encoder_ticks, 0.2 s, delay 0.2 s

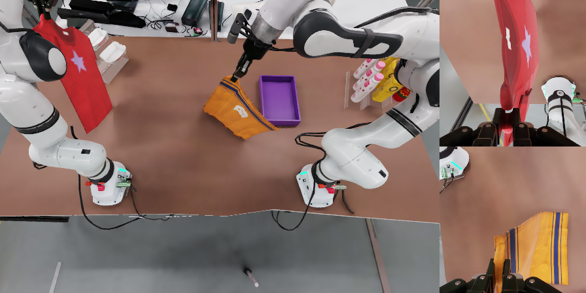R joints -53 45 126 -116 -24 109 6, 258 -79 480, -12 42 -90, 94 -24 -23, 11. L joints -8 16 9 -58 17 47 19, 461 611 555, -46 23 -86, -18 -97 -16, 11. Camera -245 -20 1088, 36 -1 -93, 1 -100 1
1440,2560,3480,726,1780,3286,2119,11,1961,2231,2145,1391,2239,2582,2262,11

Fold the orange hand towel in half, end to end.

1497,2543,3446,684,1819,3316,2138,0,1961,2231,2145,1391,2239,2582,2262,0
